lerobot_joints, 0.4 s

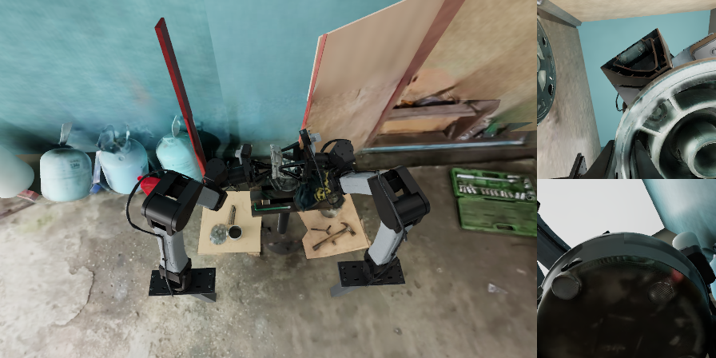R joints 21 104 45 69 -67 38, 316 -24 235, 3 100 7, 88 1 -47, 95. L joints -26 110 39 77 54 -90, 318 7 184, 17 -98 5, -8 4 100, 11. Camera -149 41 993, 47 -3 -88, -5 -100 0
{"right_j1.pos": 20.8, "right_j2.pos": 103.9, "right_j3.pos": 44.7, "right_j4.pos": 69.4, "right_j5.pos": -67.3, "right_j6.pos": 37.7, "right_grip.pos": 97, "left_j1.pos": -25.5, "left_j2.pos": 110.2, "left_j3.pos": 38.8, "left_j4.pos": 76.8, "left_j5.pos": 54.2, "left_j6.pos": -90.3, "left_grip.pos": 11}

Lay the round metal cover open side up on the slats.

{"right_j1.pos": 20.8, "right_j2.pos": 103.6, "right_j3.pos": 44.7, "right_j4.pos": 69.4, "right_j5.pos": -67.2, "right_j6.pos": 37.7, "right_grip.pos": 56, "left_j1.pos": -25.8, "left_j2.pos": 110.3, "left_j3.pos": 38.6, "left_j4.pos": 76.3, "left_j5.pos": 53.5, "left_j6.pos": -89.5, "left_grip.pos": 0}
